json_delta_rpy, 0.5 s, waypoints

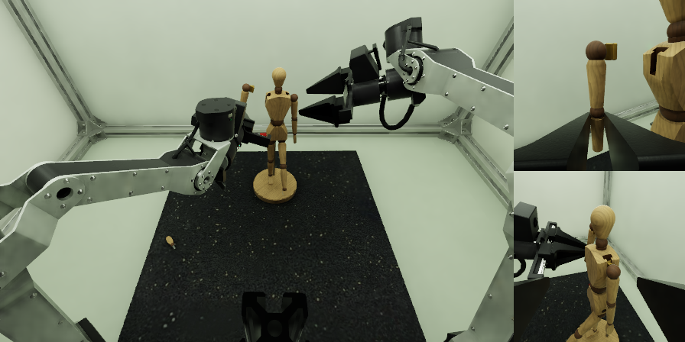R 442 -79 310, 25 90 -34, 96 -27 0, 88. L 465 70 263, 98 -14 -16, -18 -96 -23, 13. Camera -44 9 591, 70 4 -71, 3 -100 -3

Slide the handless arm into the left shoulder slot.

{"right": {"position": {"x": 0.1, "y": 0.2, "z": 0.8}, "rotation": {"roll": -0.1, "pitch": 0.1, "yaw": -0.1}, "grip": 0.99}, "left": {"position": {"x": -6.1, "y": -27.4, "z": 3.5}, "rotation": {"roll": -3.5, "pitch": -4.4, "yaw": 1.4}, "grip": 0.00}}
